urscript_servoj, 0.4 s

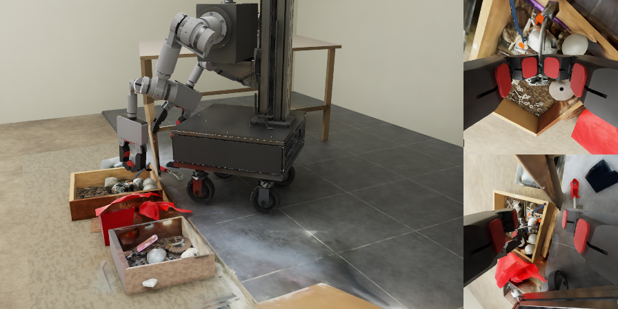R joints 96 -110 38 96 -18 -86 -92, 467 -49 262, 42 26 -87, -53 -70 -48, 106. L joints -117 -102 149 -54 -14 75 51, 540 166 114, 9 -2 -100, -94 33 -9, 2. Torso joints 131. Base. Camera -617 1911 949, 31 -89 -34, -94 -33 0
servoj([1.6673, -1.9149, 0.6648, 1.6716, -0.3074, -1.4951, -1.6005]) # right
rq_move(0) # right
servoj([-2.0497, -1.7833, 2.5959, -0.9341, -0.2382, 1.3046, 0.8898]) # left
rq_move(251) # left
set_torso([0.131])
set_base([0.000, 0.000, 0.0000])

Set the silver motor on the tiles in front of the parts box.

servoj([-1.9903, -1.6405, 2.6179, -1.4243, -0.1961, 1.5583, 0.9298]) # left
rq_move(252) # left
set_base([0.000, 0.000, 0.0007])
